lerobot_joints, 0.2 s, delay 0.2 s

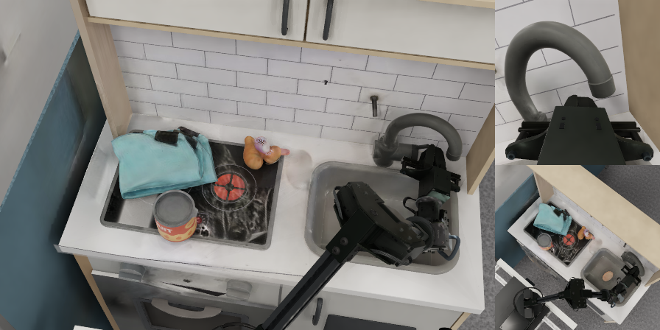R joints -47 43 13 133 66 -141, 395 -261 129, 100 -8 -3, -9 -96 -25, 0. Camera -196 -37 951, 54 7 -84, 12 -99 0
{"j1.pos": -46.6, "j2.pos": 43.2, "j3.pos": 12.9, "j4.pos": 132.5, "j5.pos": 65.5, "j6.pos": -140.6, "grip.pos": 0}

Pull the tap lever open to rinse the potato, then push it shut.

{"j1.pos": -43.8, "j2.pos": 45.6, "j3.pos": 7.5, "j4.pos": 132.9, "j5.pos": 62.0, "j6.pos": -137.8, "grip.pos": 0}
